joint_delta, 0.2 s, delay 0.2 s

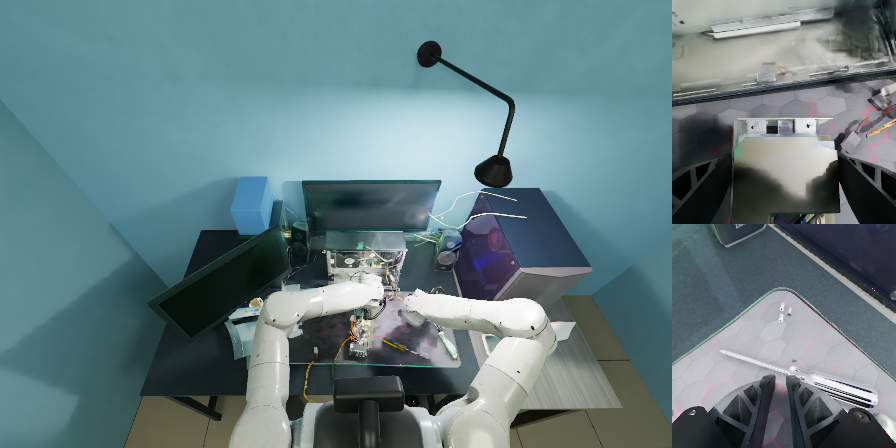R joints -165 45 129 -104 159 -27 -58, 449 -308 54, 38 -40 -83, -71 -71 1, 12. L joints 5 -86 21 -71 -149 21 58, 491 -66 52, 34 -6 -94, -18 -98 0, 68. Camera -50 56 1165, 65 -1 -76, -3 -100 -1

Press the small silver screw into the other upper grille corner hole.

R491514484544522500528499 L500500500500500500500459
